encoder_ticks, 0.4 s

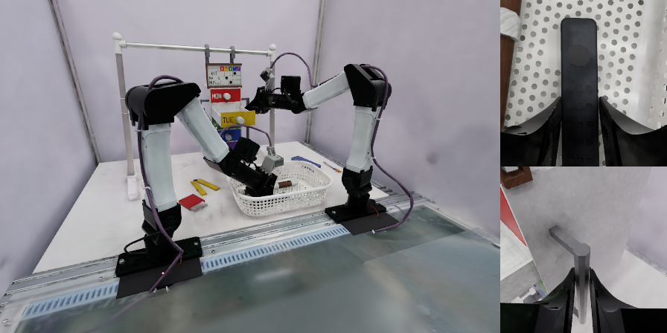R joints 19 91 62 29 -26 0, 447 -78 286, 72 70 1, 70 -72 0, 12. L joints -63 94 34 20 14 11, 139 -49 24, 12 -78 -61, -99 -16 1, 35. Camera -499 243 456, 86 -30 -40, -33 -94 0
2259,3082,2758,2382,1753,2049,12,1326,3113,2440,2278,2208,2171,35

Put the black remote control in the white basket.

2259,3082,2758,2382,1753,2049,0,1327,3107,2443,2288,2209,2169,0
